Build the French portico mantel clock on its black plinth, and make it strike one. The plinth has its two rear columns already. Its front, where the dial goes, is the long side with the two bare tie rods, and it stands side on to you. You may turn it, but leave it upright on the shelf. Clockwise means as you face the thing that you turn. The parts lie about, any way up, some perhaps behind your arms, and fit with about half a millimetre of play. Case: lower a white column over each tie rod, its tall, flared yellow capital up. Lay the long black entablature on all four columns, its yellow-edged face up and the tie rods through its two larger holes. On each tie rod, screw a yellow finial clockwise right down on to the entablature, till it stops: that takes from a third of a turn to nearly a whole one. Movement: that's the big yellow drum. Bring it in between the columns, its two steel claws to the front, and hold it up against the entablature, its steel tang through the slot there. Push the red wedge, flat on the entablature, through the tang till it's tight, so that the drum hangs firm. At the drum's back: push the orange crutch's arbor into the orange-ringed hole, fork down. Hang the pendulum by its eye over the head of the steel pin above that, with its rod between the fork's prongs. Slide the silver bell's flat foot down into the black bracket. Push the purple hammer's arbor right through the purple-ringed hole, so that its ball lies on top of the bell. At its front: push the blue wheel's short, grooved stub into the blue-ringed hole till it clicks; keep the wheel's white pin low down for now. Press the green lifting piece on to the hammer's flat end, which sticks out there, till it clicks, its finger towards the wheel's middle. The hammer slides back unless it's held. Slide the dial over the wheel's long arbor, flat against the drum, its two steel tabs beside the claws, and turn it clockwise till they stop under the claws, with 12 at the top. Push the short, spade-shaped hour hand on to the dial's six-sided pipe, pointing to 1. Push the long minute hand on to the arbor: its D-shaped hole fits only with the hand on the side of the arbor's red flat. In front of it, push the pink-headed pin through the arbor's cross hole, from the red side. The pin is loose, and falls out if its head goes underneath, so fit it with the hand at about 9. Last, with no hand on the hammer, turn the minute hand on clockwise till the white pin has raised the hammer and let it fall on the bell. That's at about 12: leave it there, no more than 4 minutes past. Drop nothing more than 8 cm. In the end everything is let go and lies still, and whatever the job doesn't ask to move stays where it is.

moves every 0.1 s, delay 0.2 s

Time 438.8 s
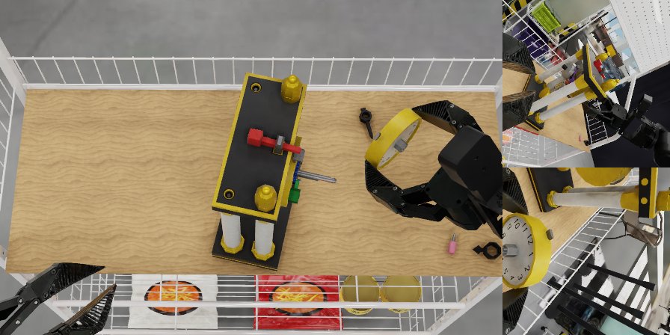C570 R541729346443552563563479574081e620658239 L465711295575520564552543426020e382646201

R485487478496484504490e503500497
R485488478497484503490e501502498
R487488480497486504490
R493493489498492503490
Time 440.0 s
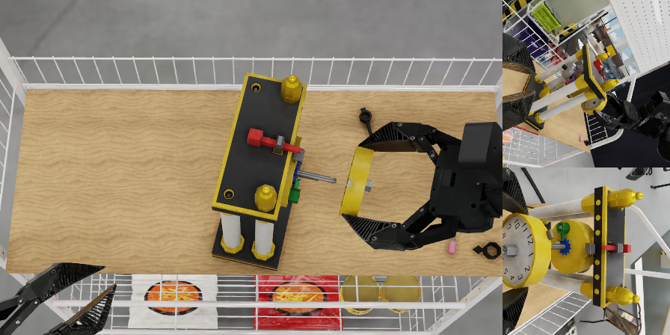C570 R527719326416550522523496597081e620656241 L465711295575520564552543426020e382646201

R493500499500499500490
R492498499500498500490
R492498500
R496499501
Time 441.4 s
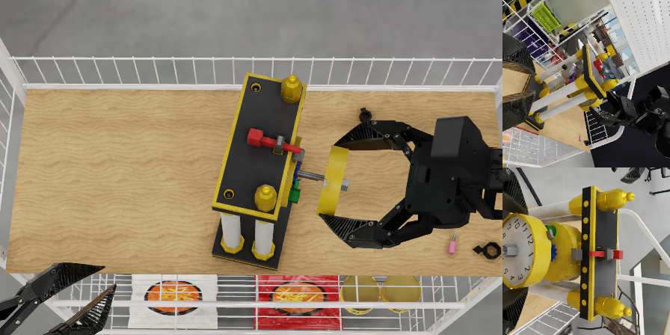C570 R521718326415549519520497598081e616657244 L465711295575520564552543426020e382646201

R493499502
R494499502
R494499503
R494499502
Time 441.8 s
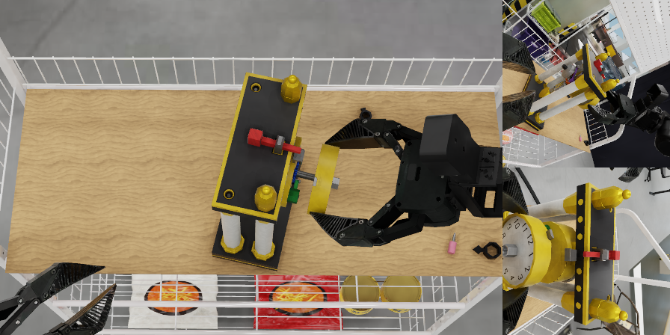C570 R518718327415549519520497598081e615657245 L465711295575520564552543426020e382646201

R493499502
R493499502
R493499501
R500500500
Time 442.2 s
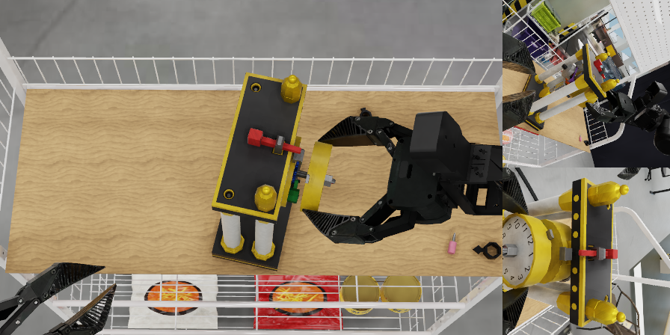C570 R516718327415550520521497598081e613657246 L465711295575520564552543426020e382646201

R500500500
hold
hold
hold
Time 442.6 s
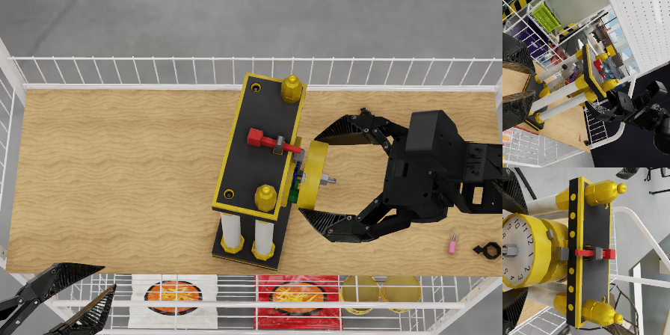C570 R515718328415549519521497598081e613658246 L465711295575520564552543426020e382646201

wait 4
R500499500
R501498499501501501490
R500498499
hold
R498499501
R497499501
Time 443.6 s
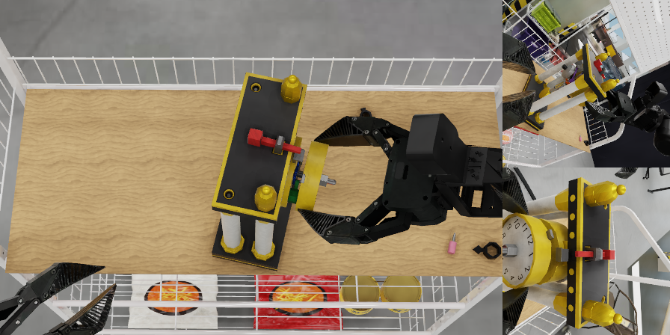C570 R515718327415549521522496598081e613658245 L465711295575520564552543426020e382646201

R495499502
R494500502
R494499502
R496499502
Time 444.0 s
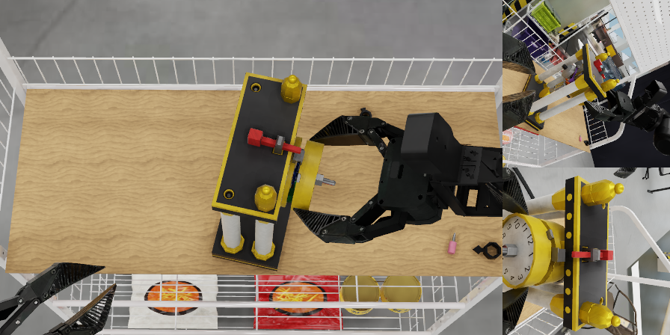C570 R513718328415548520522497598081e613658246 L465711295575520564552543426020e382646201

R496499501
R500500500
hold
hold
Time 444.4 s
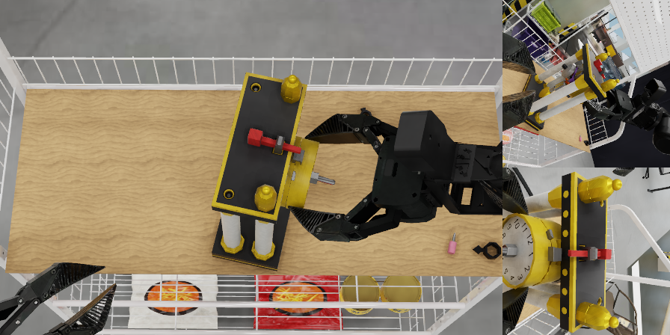C570 R512718328415548521522497598081e611658247 L465711295575520564552543426020e382646201

hold
R500500499496500501490
R500499499493500502490
R500499500492500502490
R500499500492500502490
R500499500492500502490
R500499500492500502490
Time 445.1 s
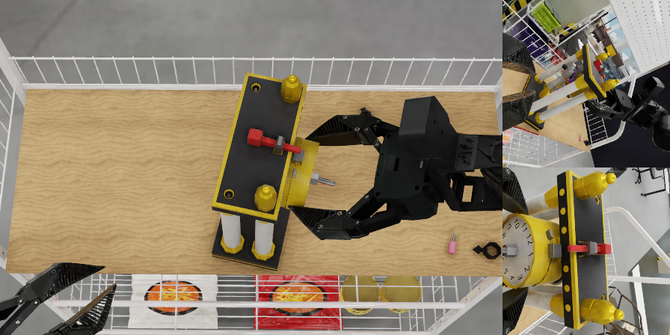C570 R512718328414548516522507597081e610658248 L465711295575520564552543426020e382646201

R500499501492500502490
R500499501492500502490
R500499501492500502490
R500499500492500502490
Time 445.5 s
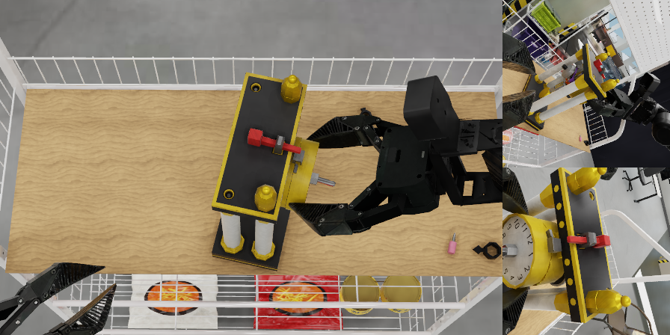C570 R512718327412547510521520596081e607658250 L465711295575520564552543426020e382646201

R500499500492500502490
R500499501492500502490
R500500501492500502490
R500500501492500502490
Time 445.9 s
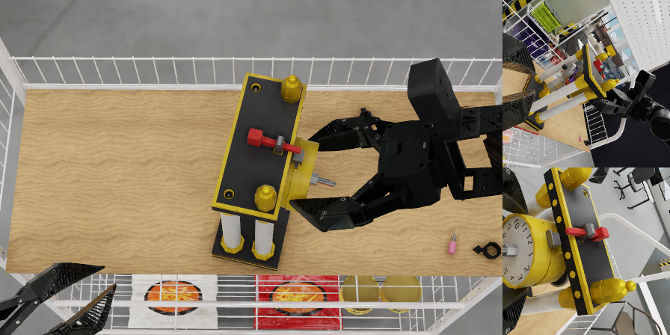C570 R512718327411545504520532593081e603658252 L465711295575520564552543426020e382646201

R500499501492500502490
R500499500492500502490
R500500500500500500490
R500500500500500500490
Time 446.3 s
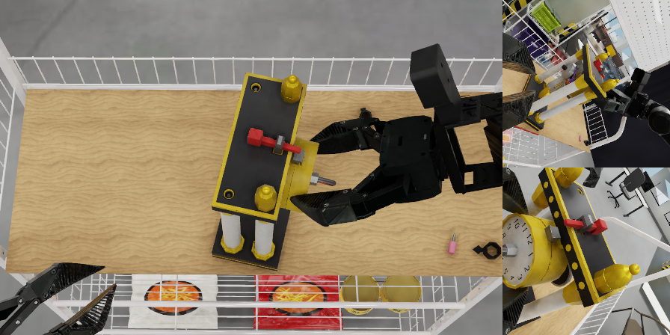C570 R512718327410543498518543588082e599658254 L465711295575520564552543426020e382646201

hold
hold
hold
hold
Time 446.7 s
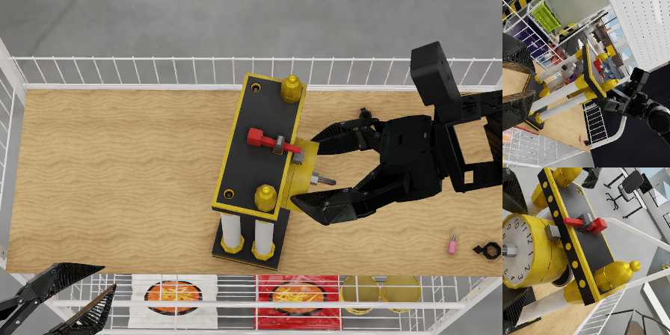C570 R512718327410543497518544588081e598658254 L465711295575520564552543426020e382646201

hold
R500500500502500499490
R500500500503500499490
R500500500502500499514
R500500499501500500509
R500501499501500500507
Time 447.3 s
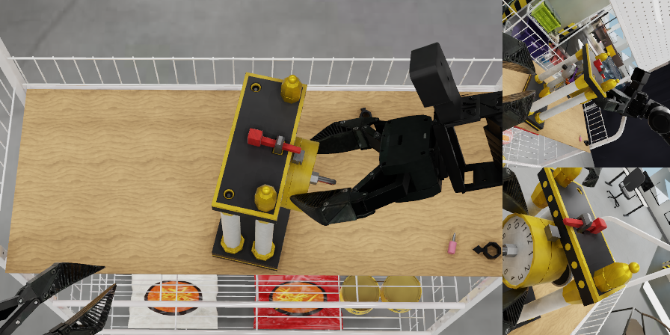C570 R512718327410544499519542589082e599658254 L465711295575520564552543426020e382646201

hold
hold
hold
hold
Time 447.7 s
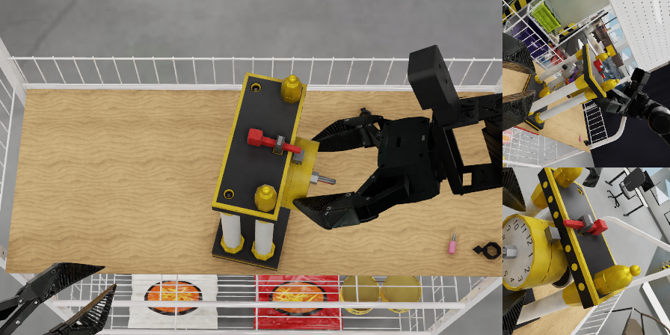C570 R512718327410544499519542589090e599658254 L465711295575520564552543426020e382646201

R504498500
R506497500
R511494501
R513492500
R513493501
R509494500
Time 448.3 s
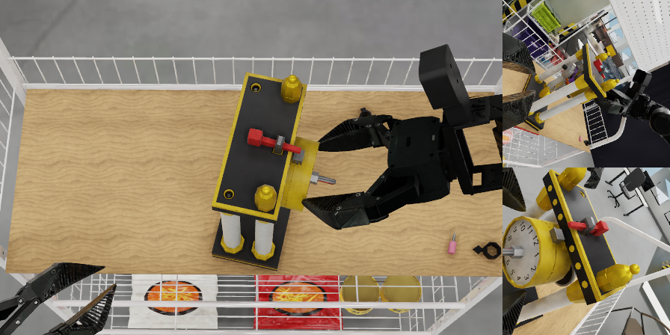C570 R515717326410544499519541589090e601657253 L465711295575520564552543426020e382646201

R506495500
R506495500
R506495500
R507495501
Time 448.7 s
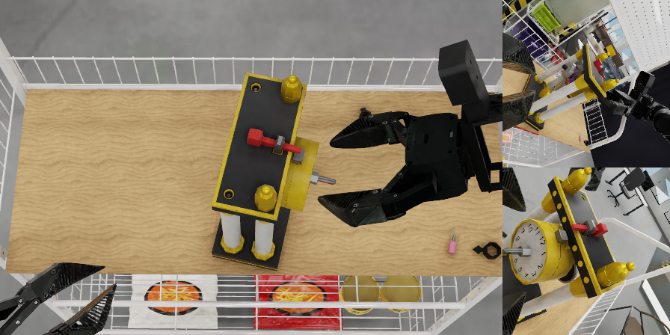C570 R519715327410544499519541589090e604656252 L465711295575520564552543426020e382646201

R506496501
R505497501
R503498501
R501498501
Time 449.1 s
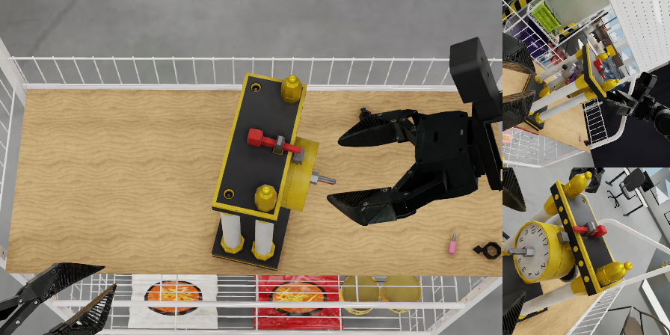C570 R521714327410544499519541589090e605655252 L465711295575520564552543426020e382646201

hold
hold
R497492500499507497466
R494485500499514494466
R490477496500514494472
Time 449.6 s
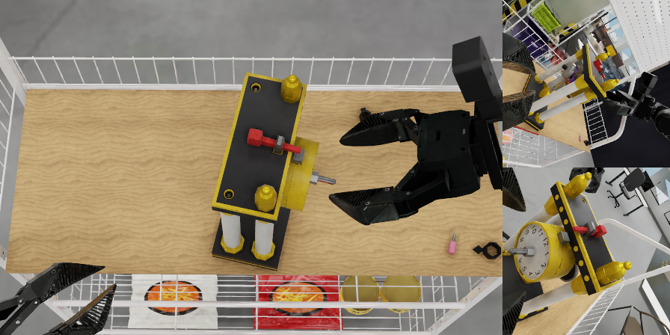C570 R521714327411545501522542588088e606655251 L465711295575520564552543426020e382646201

R489478494499514494488
R490479495499515494500
R489479495500515494500
R489479495500514494500
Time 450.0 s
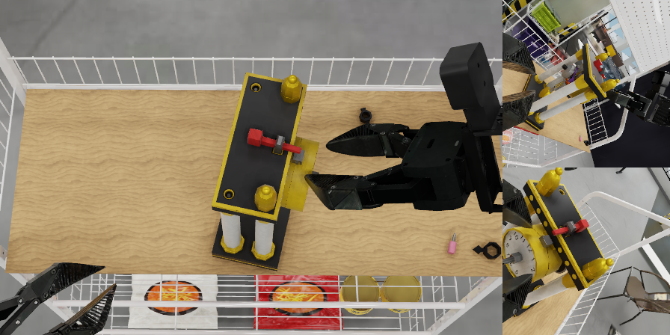C570 R519707327419554522547539579057e615650247 L465711295575520564552543426020e382646201

R490479496499514494500
R491479497499515493500
R491479497500515493500e495504504
R489482496500515494500e491507506
